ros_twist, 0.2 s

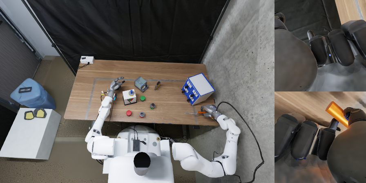R 386 -558 68, 2 -1 -100, -99 11 -2, 16, tips -53 -152 225, -52 -177 225, -27 -140 130, -8 -146 122, 9 -152 116. L 647 180 162, 33 -93 15, 85 22 -48, 53, tips -65 141 220, -67 207 220, -28 152 127, -8 157 118, 9 162 111. Camera -86 39 1314, 47 1 -88, 3 -100 1

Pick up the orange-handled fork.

right_twist: {linear: {x: 0.001, y: 0.098, z: 0.032}, angular: {x: 0.00, y: -0.10, z: 0.03}}
right_gripper: {position: 0.000}
right_thumb: {thumb_x: 0.000, thumb_y: 0.000, thumb_z: 0.000}
right_index: {index_x: 0.000, index_y: 0.000, index_z: 0.000}
right_middle: {middle_x: 0.000, middle_y: 0.000, middle_z: 0.000}
right_ring: {ring_x: 0.000, ring_y: 0.000, ring_z: 0.000}
right_little: {little_x: 0.000, little_y: 0.000, little_z: 0.000}
left_twist: {linear: {x: 0.016, y: -0.049, z: 0.019}, angular: {x: 0.15, y: 0.09, z: -0.23}}
left_gripper: {position: 0.039}
left_thumb: {thumb_x: 0.015, thumb_y: 0.032, thumb_z: -0.004}
left_index: {index_x: 0.017, index_y: -0.040, index_z: -0.002}
left_middle: {middle_x: 0.000, middle_y: 0.000, middle_z: 0.000}
left_ring: {ring_x: 0.000, ring_y: 0.000, ring_z: 0.000}
left_little: {little_x: 0.000, little_y: 0.000, little_z: 0.000}
